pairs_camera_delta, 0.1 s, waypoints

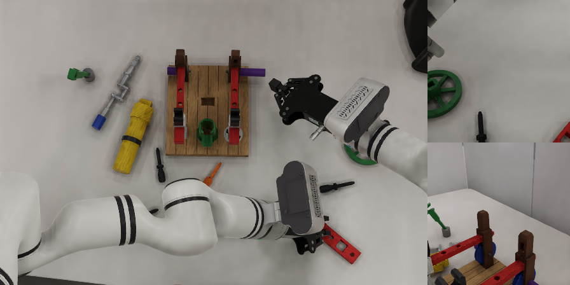R 103 -94 992, -68 -45 58, 66 -72 21, 0. L 177 137 985, 64 16 75, 8 96 -28, 18. Camera 1018, 0 -28 -96

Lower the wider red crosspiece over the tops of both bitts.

R: position x=+0 y=+0 z=-1 rotation rx=+0.0 ry=+0.1 rz=-0.1 | L: position x=+0 y=+1 z=+0 rotation rx=+0.0 ry=-0.2 rz=+0.0 grip=-18
